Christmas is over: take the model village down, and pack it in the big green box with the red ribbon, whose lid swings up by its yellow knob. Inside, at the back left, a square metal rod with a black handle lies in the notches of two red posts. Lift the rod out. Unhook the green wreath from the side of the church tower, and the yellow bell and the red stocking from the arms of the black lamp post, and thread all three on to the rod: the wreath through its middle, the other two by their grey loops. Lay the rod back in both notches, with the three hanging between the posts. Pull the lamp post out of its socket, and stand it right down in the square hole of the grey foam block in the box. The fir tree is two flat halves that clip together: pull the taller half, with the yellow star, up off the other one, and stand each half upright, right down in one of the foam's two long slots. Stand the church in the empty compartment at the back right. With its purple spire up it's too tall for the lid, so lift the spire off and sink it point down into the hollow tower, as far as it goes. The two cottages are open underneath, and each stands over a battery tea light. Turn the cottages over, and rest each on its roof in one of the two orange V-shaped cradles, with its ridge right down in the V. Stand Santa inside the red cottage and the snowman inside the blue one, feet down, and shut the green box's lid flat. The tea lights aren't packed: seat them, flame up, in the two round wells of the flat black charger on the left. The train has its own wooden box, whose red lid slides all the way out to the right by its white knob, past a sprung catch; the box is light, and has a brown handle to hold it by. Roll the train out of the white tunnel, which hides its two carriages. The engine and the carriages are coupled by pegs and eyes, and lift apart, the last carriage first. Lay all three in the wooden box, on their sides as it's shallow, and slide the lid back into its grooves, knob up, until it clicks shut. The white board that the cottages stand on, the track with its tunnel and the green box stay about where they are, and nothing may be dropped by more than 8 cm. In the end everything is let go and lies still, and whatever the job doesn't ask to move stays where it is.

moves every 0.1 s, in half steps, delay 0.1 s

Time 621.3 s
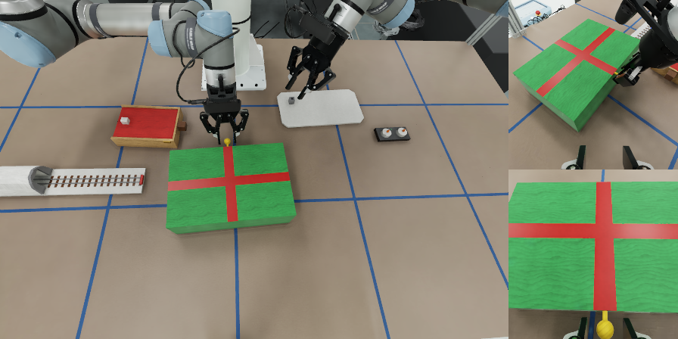C565 R487650341505590458401500488044 L535621365458582462432500574044

hold
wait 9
R499468504
R499438508
R500392512
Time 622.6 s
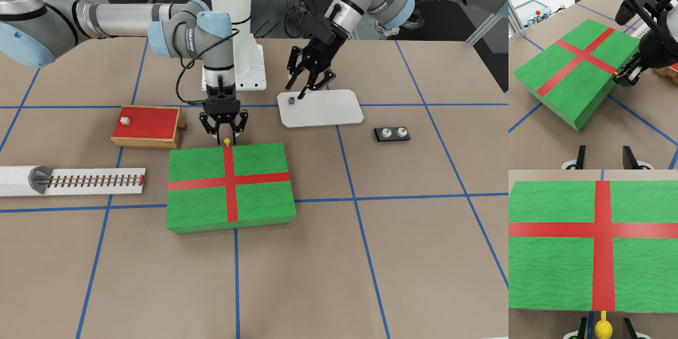C565 R487649341505590458401500488044 L535621365458582462432500574044

R499356516
R499348518
R497350518
R497388514
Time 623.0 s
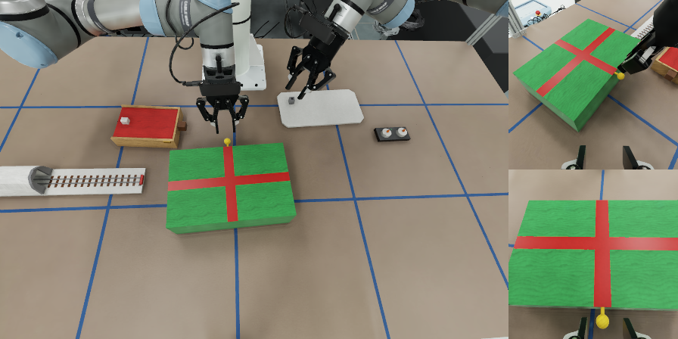C565 R487633343505590458401500488044 L535621365458582462432500574044

R497426508
R499458504
R500478502
R500488500
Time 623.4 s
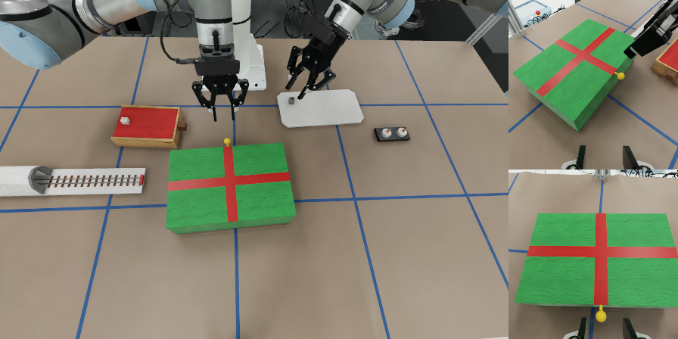C565 R487624344505590458401500488044 L535621365458582462432500574044

R500494500
R500496500
hold
hold
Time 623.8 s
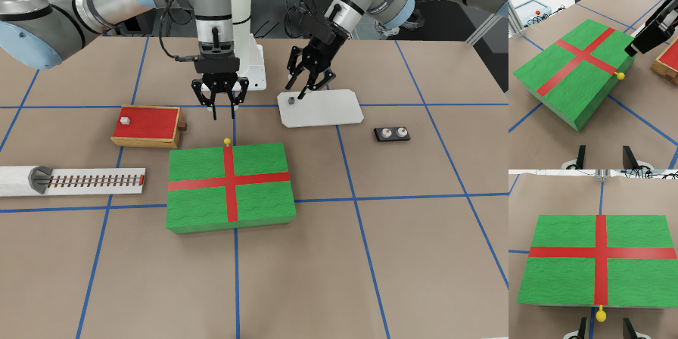C565 R487623344505590458401500488044 L535621365458582462432500574044

hold
hold
hold
hold
